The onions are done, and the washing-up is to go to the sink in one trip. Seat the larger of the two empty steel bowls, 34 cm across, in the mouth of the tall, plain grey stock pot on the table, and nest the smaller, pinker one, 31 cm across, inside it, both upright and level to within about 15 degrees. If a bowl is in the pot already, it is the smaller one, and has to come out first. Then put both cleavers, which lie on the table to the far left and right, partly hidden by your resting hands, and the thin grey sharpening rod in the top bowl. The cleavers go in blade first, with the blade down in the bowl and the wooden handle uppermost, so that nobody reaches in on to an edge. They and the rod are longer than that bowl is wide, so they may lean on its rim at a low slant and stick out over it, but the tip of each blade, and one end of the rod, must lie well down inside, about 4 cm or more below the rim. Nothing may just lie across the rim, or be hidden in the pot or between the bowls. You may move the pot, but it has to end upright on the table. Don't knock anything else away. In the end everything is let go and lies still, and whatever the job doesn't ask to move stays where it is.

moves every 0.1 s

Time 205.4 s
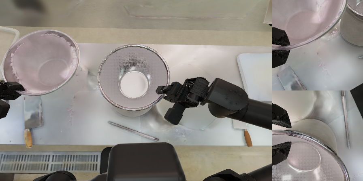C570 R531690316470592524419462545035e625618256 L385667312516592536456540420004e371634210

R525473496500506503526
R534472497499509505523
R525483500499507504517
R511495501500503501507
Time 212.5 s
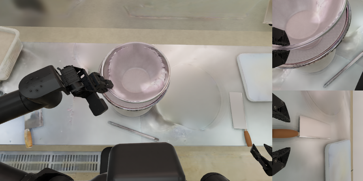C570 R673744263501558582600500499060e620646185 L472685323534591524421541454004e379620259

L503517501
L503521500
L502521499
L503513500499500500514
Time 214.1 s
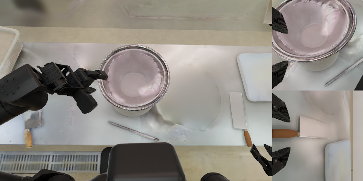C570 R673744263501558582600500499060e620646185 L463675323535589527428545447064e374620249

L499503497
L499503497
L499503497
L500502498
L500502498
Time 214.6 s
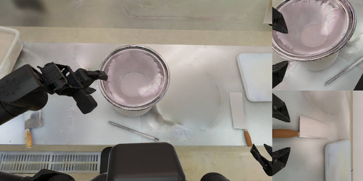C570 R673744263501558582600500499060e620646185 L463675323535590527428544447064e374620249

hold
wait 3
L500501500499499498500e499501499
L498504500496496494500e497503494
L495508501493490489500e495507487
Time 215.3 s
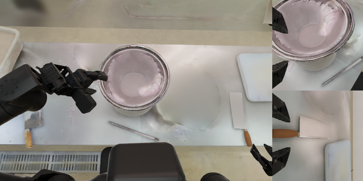C570 R673744263501558582600500499060e620646185 L463676322539589525432546443064e374621247

L490512504490484484500e493511479
L485515506488479479500e491513472
L477517511487473475500e491514465
L466520515486467473500e492514459
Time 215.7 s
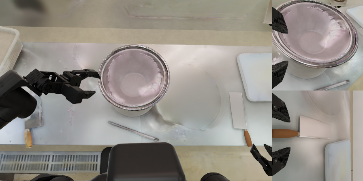C570 R673744263501558582600500499060e620646185 L458681325559576527471551419064e371626236

L451524518486462473500e494514455
L434530519486457474500e497513451
L418536516487452475500e500512448
L402544507487449478500e504509446
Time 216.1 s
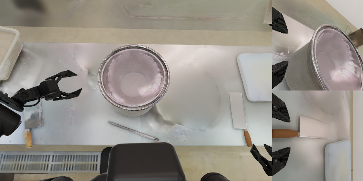C570 R673744263501558582600500499060e620646185 L431692332560559555543534416064e370630216

L388555490485447482500e507506446
L380562472485446485500e511503447
L380565451485447488500e514500449
L385566431484449491500e516497452
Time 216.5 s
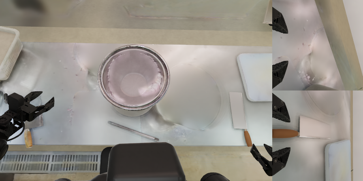C570 R673744263501558582600500499060e620646185 L384715319522562575594506468064e375632196

L396562416484453494500e518495457
L413555409484458496500e518494463
L430546409485464497500e517494469
L448535419488471498500e515494475
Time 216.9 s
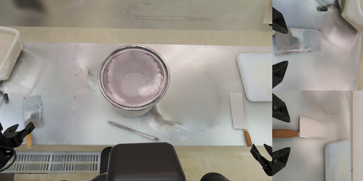C570 R673744263501558582600500499060e620646185 L354733289489575565598499519064e381630183

L464525435491479499500e512495482
L480515459494488499500e507497489
L492506482497495500500e503498495
L497501495
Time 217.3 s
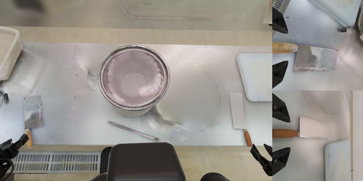C570 R673744263501558582600500499060e620646185 L345740271478581555593500538064e384629178

L499500498
hold
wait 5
L499509506
L498518512501499500500
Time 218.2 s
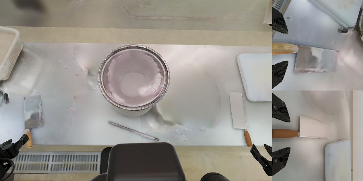C570 R673744263501558582600500499060e620646185 L344742272477581554592500538064e383630179

L498526517501498500500
L498528517
L499520513
L498516510
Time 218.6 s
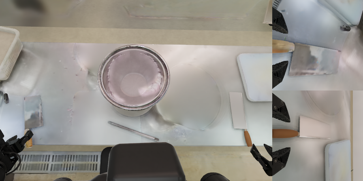C570 R673744263501558582600500499060e620646185 L343751277476580554592500540064e380637186

L498516508
L498515507
L498510505
L498509504500500500495
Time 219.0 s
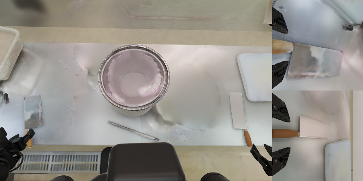C570 R673744263501558582600500499060e620646185 L343756279476581554592500540064e379640189

L499508505500500499495
L499507504
L499506504
L499506503
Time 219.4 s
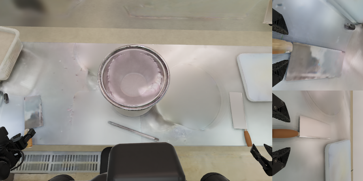C570 R673744263501558582600500499060e620646185 L342759280477581554592500540060e378642192

L499506503
L499505503
L500504503
L500501502500500500460
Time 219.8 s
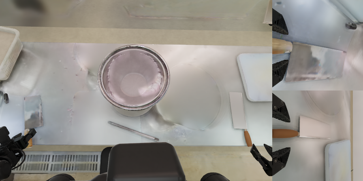C570 R673744263501558582600500499060e620646185 L342761281477581554592499540056e378643193

L499500501500500501460
L499500501500500501460
L500500502500500500467
L501500501500500500470
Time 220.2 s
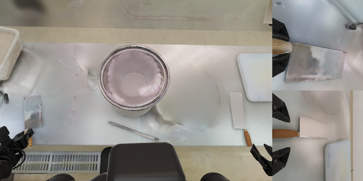C570 R673744263501558582600500499060e620646185 L342761281476581554591500541031e378643193

L501500501500500500470
L500500501500500500470
L500488500
L500475500
L498457502
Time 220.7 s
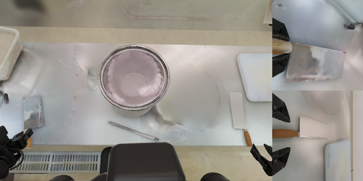C570 R673744263501558582600500499060e620646185 L343755280477582553591500540031e378639190

L497447503
L497440503
L497439503
L503439505
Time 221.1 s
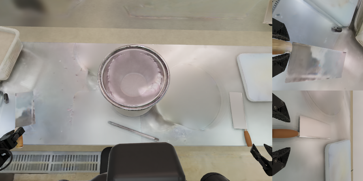C570 R673744263501558582600500499060e620646185 L343734280477582553591499541031e381630182

L509439507
L519443510
L525447512
L534453515
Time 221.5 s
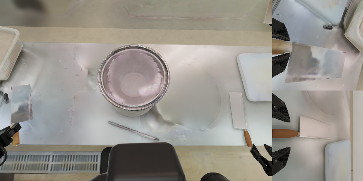C570 R673744263501558582600500499060e620646185 L352714283477582553591500541031e385623177

L538456516
L540459516
L540460515
L540460515
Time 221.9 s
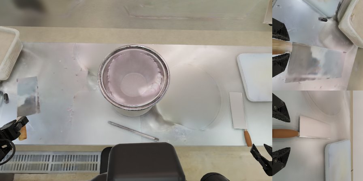C570 R673744263501558582600500499060e620646185 L369699289476582553591499542031e385620177

L541460515
L541460516
L541460516
L540460516
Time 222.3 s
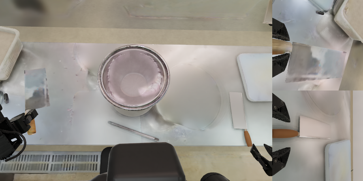C570 R673744263501558582600500499060e620646185 L386684294477582552591500541031e382617181

L541460516
L524475511
L507490506
L498498501
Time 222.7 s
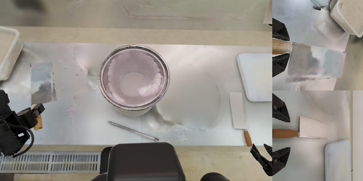C570 R673744263501558582600500499060e620646185 L394676297477581553592500540031e380616186

L498498501
L498498501
L498498501
L498498501
L499498501
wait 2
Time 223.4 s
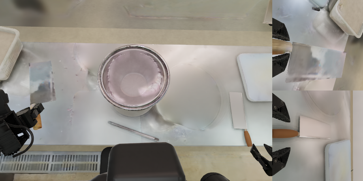C570 R673744263501558582600500499060e620646185 L394676297476581554591500540031e380616186

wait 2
L502501502500501499490e499501502
L510502508500504498490e494505510
L523503516500508496490e489510521
L535503523500511495490e484514533
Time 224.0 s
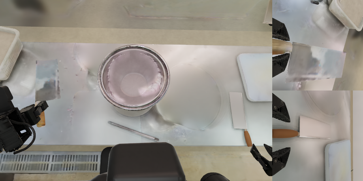C570 R673744263501558582600500499060e620646185 L400677302483582555594497534031e377618192

L545502527499514494490e483516543
L554500529499518494490e483515553
L561497530499520495490e486513561
L566495527498522496490e491509568
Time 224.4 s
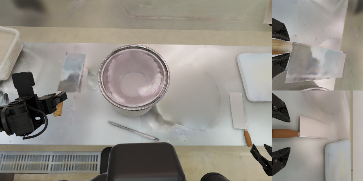C570 R673744263501558582600500499060e620646185 L421677313503583555599490510031e371623213

L569493523498524498490e497503572
L568491519498524501490e504496573
L565490515498523504490e511489572
L561490510498522506490e517484567
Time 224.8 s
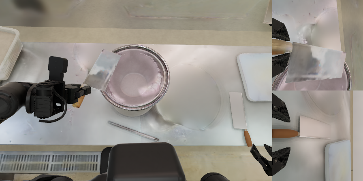C570 R673744263501558582600500499060e620646185 L448674320518586548597492478031e372622241

L555491505499521507490e522481560
L547492502500519508490e524479550
L538493499500516508490e525478541
L530494499500513508490e523480532
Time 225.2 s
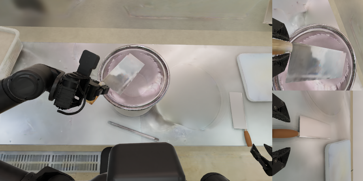C570 R673744263501558582600500499060e620646185 L464671321521588543590500456031e380615260

L521496499500509506490e518484523
L512498499500505504490e511490513
L504499499e504496504
hold
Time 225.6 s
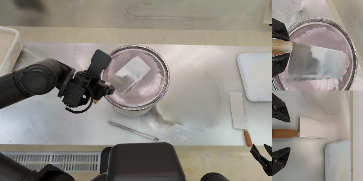C570 R673744263501558582600500499060e620646185 L470670321519589541586505449031e385610267

hold
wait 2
R499506504496500501500 L501509501498501503490
R498512508492500501500 L502519502496501505490
R497517515489500500500 L503529503494501508490
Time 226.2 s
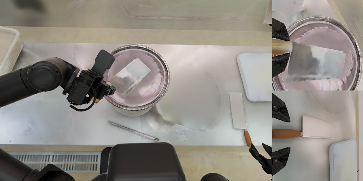C570 R673747264501562578600500498060e621644187 L471673321516591539585507448031e387610269

R497521517487500500500 L503532503493501509490
R496513513492499501500 L503522502495501506490
R497511512496498500500 L502516501497500504490
R499516508497500500500 L502513502498500503490
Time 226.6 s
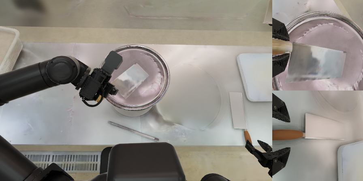C570 R672754269502572569600500498060e625642193 L472683323508594532584511447031e394611277

R499516511 L503513502497500503490
R500510509499500500500 L501509502498500503490
R501508507499500500495 L501507501
R501507506500500500495 L501507500499501502490
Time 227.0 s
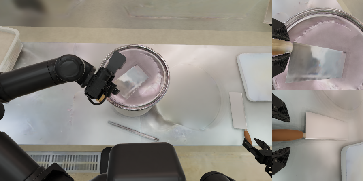C570 R672759271502573568600500498058e625646196 L473686323505595530584513447031e397611279

R500507506500500500495 L501506501e506494503
R500506505 L501505501e505493503
R500505503 L500503502499500501490
R500505502 L501503501
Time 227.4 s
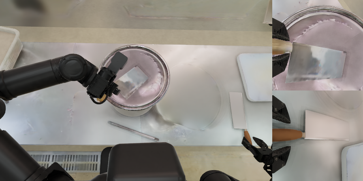C570 R672761273502573568600500498055e625648197 L473688324503596529583513446031e399609281

R500506502 L501503501499500501490
R500506502 L501503500
R500503502501500500460 L501503500500500501519
R500501500501500500460 L500502499500500501519
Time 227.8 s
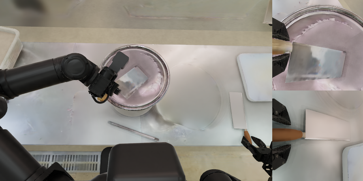C570 R672763274502573568600500498038e624650198 L473688324502596529583514446036e400609281

R500500499500500500460 L500501499500500500517
R499500500500500500471 L500501498499500500508
R499500500500500500472 L500501498
R500500500500500500472
